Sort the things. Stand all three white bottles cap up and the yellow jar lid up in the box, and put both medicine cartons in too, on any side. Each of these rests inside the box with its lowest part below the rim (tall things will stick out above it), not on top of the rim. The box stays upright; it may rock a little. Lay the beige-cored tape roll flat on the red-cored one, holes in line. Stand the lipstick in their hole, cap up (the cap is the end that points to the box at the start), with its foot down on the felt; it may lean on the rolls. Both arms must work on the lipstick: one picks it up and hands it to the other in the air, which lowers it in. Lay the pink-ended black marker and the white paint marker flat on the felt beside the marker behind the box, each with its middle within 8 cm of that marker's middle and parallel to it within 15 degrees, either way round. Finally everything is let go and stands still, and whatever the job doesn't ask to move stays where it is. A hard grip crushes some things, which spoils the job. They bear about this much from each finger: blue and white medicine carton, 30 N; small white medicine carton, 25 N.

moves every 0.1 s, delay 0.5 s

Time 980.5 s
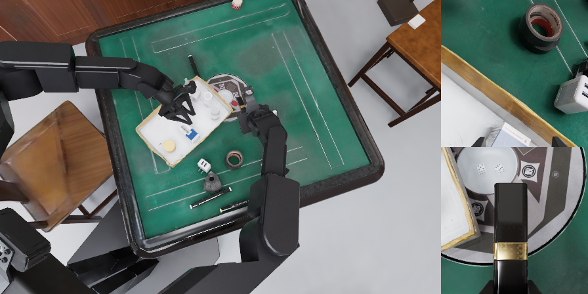C575 R521713339472579555592505539017e531643243 L479699328562568461482463409037e379636343

R498501477508494511500
R502504477508495510500
R504506475508495510500
R501508478507495511500
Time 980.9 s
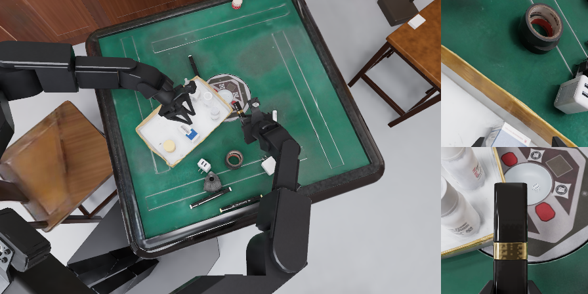C575 R519707332453563562585514551017e535644236 L479699328562568461482463409037e379636343

R495508481508494512500
R496510483507495511500
R494512487505496509500
R492511490503496507500
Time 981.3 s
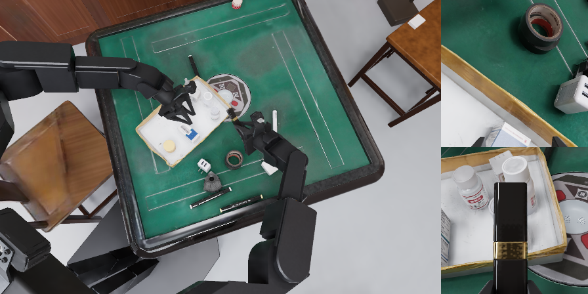C575 R514702324434541564574518565017e537646231 L479699328562568461482463409037e379636343

R493510494501497504500
R496510494500498502500
R496511492500498502500
R496511491500498502500
